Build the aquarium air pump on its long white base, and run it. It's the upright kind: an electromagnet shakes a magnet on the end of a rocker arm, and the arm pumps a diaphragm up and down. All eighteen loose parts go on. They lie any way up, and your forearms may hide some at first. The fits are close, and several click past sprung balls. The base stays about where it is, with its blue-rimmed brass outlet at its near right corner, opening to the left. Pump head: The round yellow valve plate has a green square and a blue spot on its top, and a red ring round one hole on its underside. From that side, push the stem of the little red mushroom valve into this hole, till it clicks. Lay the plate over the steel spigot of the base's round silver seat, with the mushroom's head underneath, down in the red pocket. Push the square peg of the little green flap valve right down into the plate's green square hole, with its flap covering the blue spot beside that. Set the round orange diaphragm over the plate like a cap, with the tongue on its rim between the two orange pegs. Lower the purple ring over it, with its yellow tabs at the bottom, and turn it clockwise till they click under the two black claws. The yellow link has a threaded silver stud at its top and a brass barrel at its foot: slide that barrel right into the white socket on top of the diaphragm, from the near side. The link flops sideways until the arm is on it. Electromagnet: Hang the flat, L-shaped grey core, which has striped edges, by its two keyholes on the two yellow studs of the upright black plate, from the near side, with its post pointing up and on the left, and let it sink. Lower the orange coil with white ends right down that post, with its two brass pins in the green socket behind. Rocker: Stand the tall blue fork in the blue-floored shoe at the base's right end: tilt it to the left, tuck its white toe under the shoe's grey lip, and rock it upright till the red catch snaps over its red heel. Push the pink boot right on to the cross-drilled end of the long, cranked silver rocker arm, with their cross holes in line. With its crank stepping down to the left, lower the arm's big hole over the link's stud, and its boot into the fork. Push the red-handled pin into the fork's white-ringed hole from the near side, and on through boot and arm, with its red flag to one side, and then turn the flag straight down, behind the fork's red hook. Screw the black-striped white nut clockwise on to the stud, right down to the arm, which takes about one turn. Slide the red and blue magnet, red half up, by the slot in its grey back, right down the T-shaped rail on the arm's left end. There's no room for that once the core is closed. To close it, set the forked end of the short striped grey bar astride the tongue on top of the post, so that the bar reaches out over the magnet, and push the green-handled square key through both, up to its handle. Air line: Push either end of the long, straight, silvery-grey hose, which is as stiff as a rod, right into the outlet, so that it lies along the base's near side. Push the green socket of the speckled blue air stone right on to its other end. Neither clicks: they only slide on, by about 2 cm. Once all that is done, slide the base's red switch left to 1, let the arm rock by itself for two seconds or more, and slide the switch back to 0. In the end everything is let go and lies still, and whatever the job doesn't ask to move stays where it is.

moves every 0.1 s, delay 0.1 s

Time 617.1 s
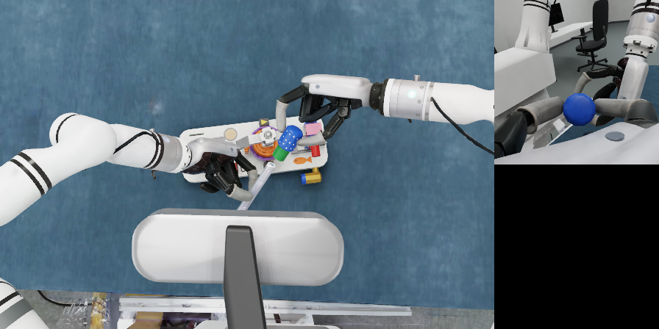C581 R517700290434509425428519566028e602676244 L501717269579498439535583544012e412647249

R495502494
R497502495
R497504495
R496504494
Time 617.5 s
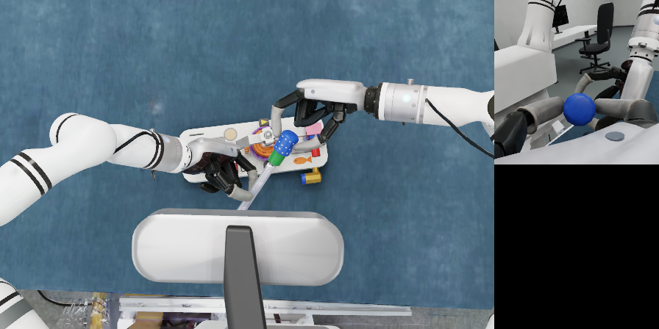C581 R515701289434508425427518566028e601678243 L501717269579498439535583544012e412647249

R496504494
R497504495
R497505494
R497504495
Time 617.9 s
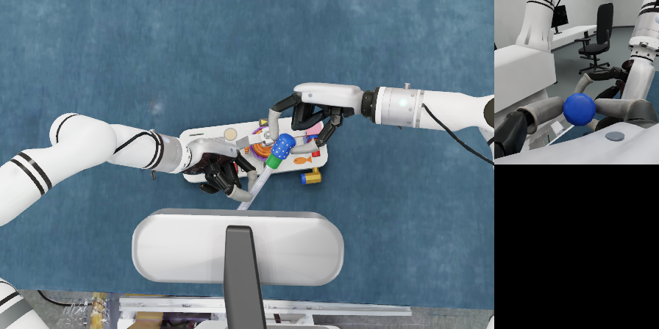C581 R515701288434508425427517566028e601679242 L501717269579498439535583543012e412647249

R498503496 L501498502
R499503496 L502498502
R499503496 L502498502
R498503496 L502498502
R498503496 L501498501
R499503496 L501499501
R499503495 L501499501
R499503495 L501499501
R499503496
R499503496
R499503496
R499503495
R499503495
R499503495
R499502496501497500490
R500500497502497501490
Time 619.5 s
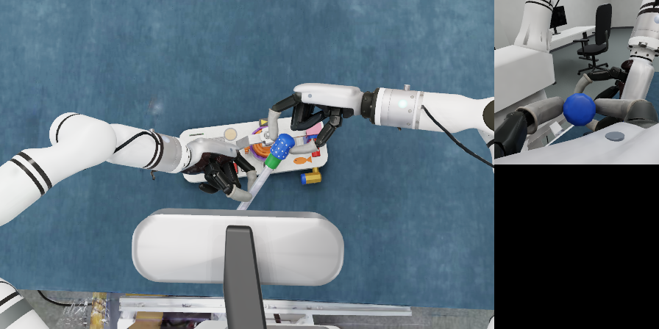C581 R514701288434508426427517567028e602680242 L501717269579499439535583543012e412647249

R499501498498497498490
R498503498494498495490
R499504498495498498490
R501503500498498504490 L498503496
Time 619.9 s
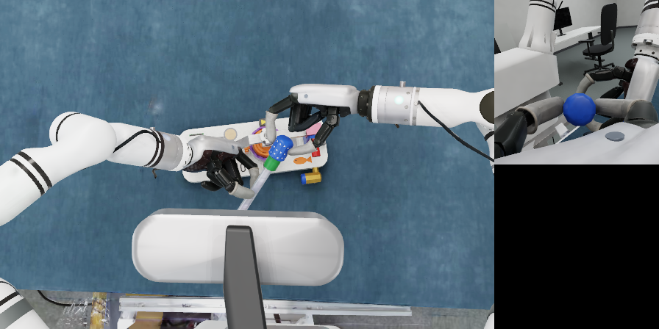C581 R514701287436506423426521564028e600679244 L502716270580498440536582544012e412647249

R502503500500499508490 L497504496
R502502500501500509490 L497503496
R502501500502502506490 L498502497
R501500500502505502490 L498502498
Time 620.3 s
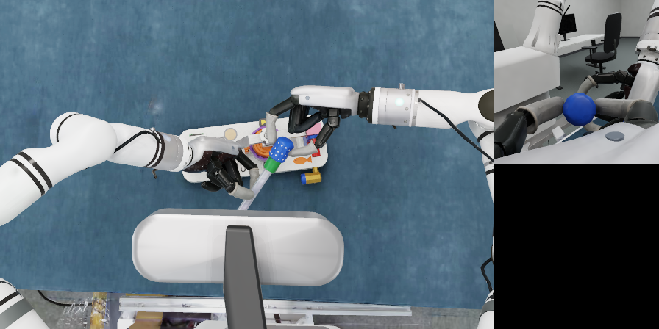C581 R514702287437501422423513562028e597682244 L502716270580498440536582544012e412647249

R500500500502505498490 L498501499
R500499499502503496490
R500499500501502495490
R500499501501503495490
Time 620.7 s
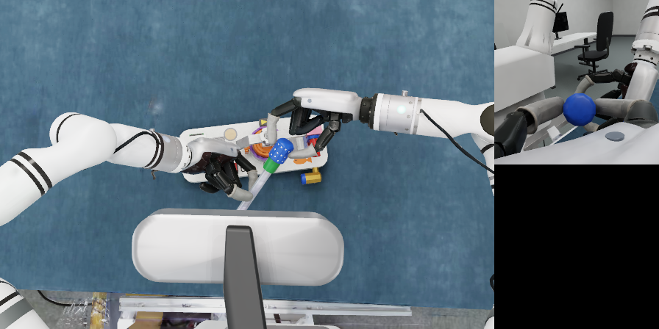C581 R514702286433504426427514567028e601683241 L501717269579498439535583544012e412647249

R500500501501501494490
R500499501501498494490
R499500501501496498490
R500500501500496502490
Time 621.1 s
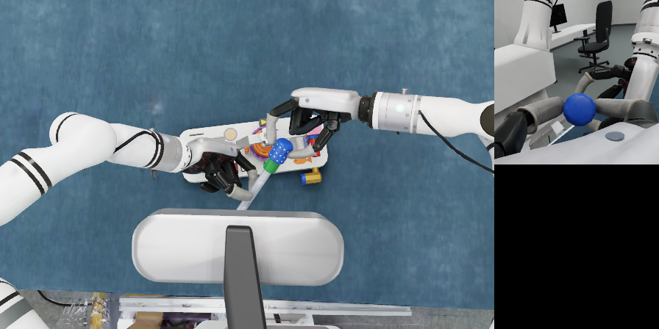C581 R514702286434509425427518566028e602680242 L501716269579498439535583544012e412647249

R500500502499496503490
R500501502499496503490
R500501501498497504490
R500502501497498506490
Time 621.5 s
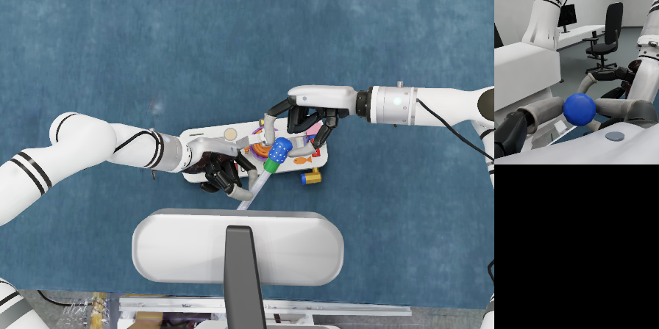C581 R514702286439506421423516562028e598680245 L501716269579498439535583544012e412647249

R500501500498500503490
R500500499499503499490
R501500499501504498490
R501500500502504498490
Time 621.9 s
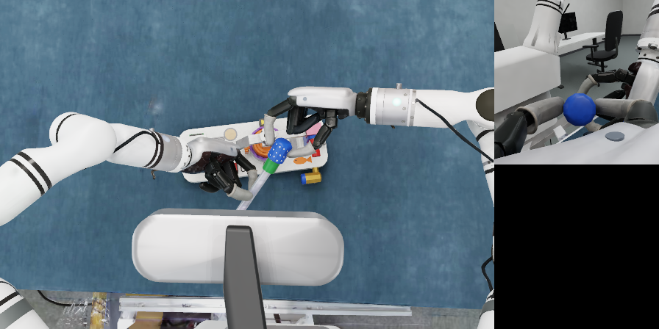C581 R513702286437503422424515563028e598681244 L501716269579498439535583544012e412647249

hold
hold
hold
hold
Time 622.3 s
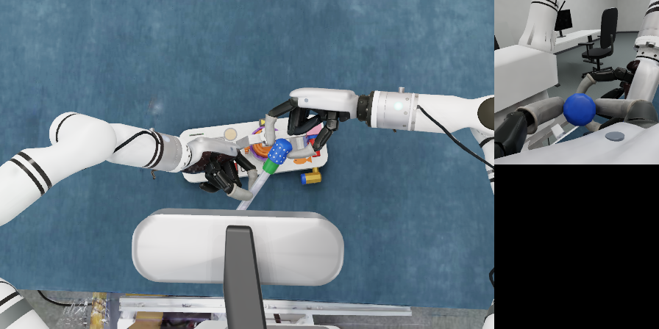C581 R513703286436505424425516564028e600681243 L501716269579498439535583544012e412647249

R499501499
R498503496
R498503497
R497503496
R496504495
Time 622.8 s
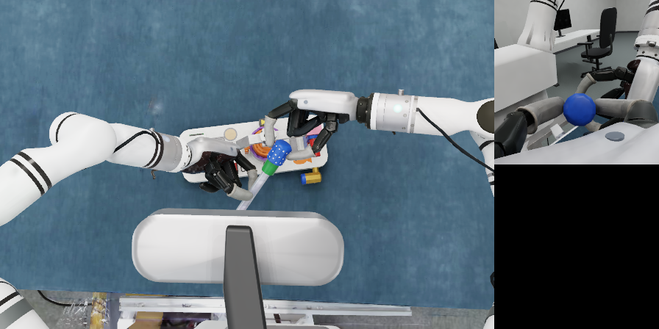C581 R513703285435505424425515565028e600682242 L501716269579498439535583544012e412647249

R497504495
R498502497
R498502498
R499501499
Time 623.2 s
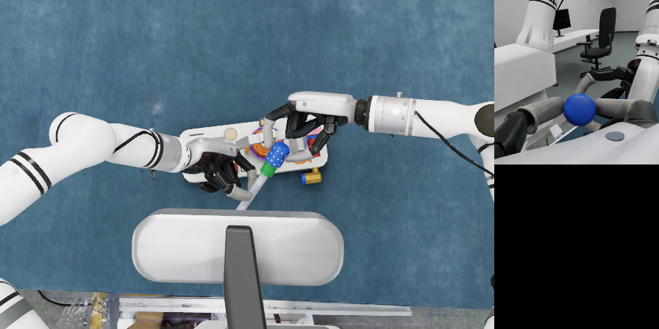C581 R513703285435505424426515565028e601683241 L501717269579498439535583544012e412647249

R499500499
hold
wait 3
R499500499500499500518
R500500499500499500518
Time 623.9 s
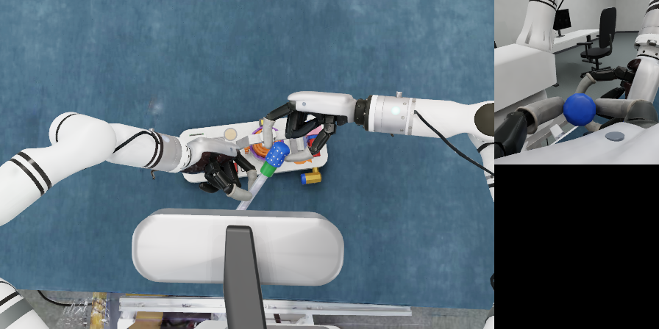C581 R513704285435505424425515565028e601683241 L501717269579498439535583544012e412647249

R500500499500500500515
L499502498
L499502498
L499502498
